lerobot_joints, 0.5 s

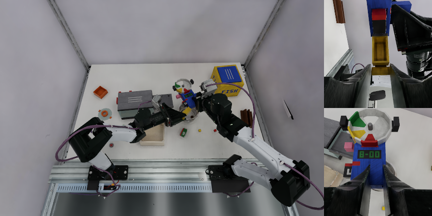R joints 34 56 42 -1 8 3, 302 -132 257, 88 41 -24, 42 -91 0, 16. L joints -49 92 32 60 18 -90, 220 -69 222, 40 -91 2, -1 2 100, 29. Camera -177 15 966, 51 2 -86, 0 -100 -2
{"right_j1.pos": 33.6, "right_j2.pos": 56.0, "right_j3.pos": 42.0, "right_j4.pos": -1.0, "right_j5.pos": 8.4, "right_j6.pos": 2.6, "right_grip.pos": 19, "left_j1.pos": -48.6, "left_j2.pos": 91.6, "left_j3.pos": 31.8, "left_j4.pos": 60.0, "left_j5.pos": 17.8, "left_j6.pos": -90.1, "left_grip.pos": 34}

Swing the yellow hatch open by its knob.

{"right_j1.pos": 33.5, "right_j2.pos": 55.9, "right_j3.pos": 41.8, "right_j4.pos": -0.7, "right_j5.pos": 8.3, "right_j6.pos": 3.0, "right_grip.pos": 0, "left_j1.pos": -50.6, "left_j2.pos": 91.2, "left_j3.pos": 31.6, "left_j4.pos": 59.6, "left_j5.pos": 14.2, "left_j6.pos": -90.5, "left_grip.pos": 0}
